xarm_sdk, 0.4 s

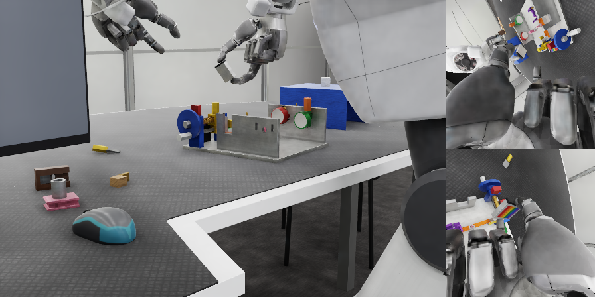R 452 -3 184, 38 76 -53, 40 38 83, 42, tips -55 -71 198, -53 -124 198, -28 -79 94, -8 -80 88, 11 -86 81. L 449 186 242, -41 -65 -64, 89 -13 -45, 52, tips -55 68 193, -54 133 194, -26 85 90, -5 87 85, 13 92 75. Camera -397 926 251, 67 -72 -20, -73 -68 0
right.set_servo_cartesian([451.5, -2.6, 183.7, 122.6, -9.3, 147.6])
right.set_gripper_position(370)
right.move_thumb(-55.0, -71.2, 197.6)
right.move_index(-52.6, -124.3, 198.0)
right.move_middle(-28.1, -78.8, 94.2)
right.move_ring(-7.5, -80.3, 88.3)
right.move_little(11.3, -86.3, 80.9)
left.set_servo_cartesian([448.5, 185.7, 242.0, -145.1, 38.7, 105.5])
left.set_gripper_position(462)
left.move_thumb(-54.8, 68.4, 192.8)
left.move_index(-53.8, 132.5, 193.7)
left.move_middle(-26.5, 84.6, 90.3)
left.move_ring(-5.0, 87.1, 84.7)
left.move_little(12.7, 92.3, 75.1)

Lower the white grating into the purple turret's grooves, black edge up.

right.set_servo_cartesian([451.6, -2.8, 183.7, 122.6, -9.2, 147.6])
right.set_gripper_position(255)
right.move_thumb(-55.2, -70.6, 197.6)
right.move_index(-52.6, -124.2, 198.0)
right.move_middle(-28.1, -78.7, 94.4)
left.set_servo_cartesian([455.6, 161.4, 237.0, -144.7, 41.5, 105.4])
left.set_gripper_position(485)
left.move_thumb(-54.7, 68.6, 192.8)
left.move_index(-53.7, 132.2, 193.7)
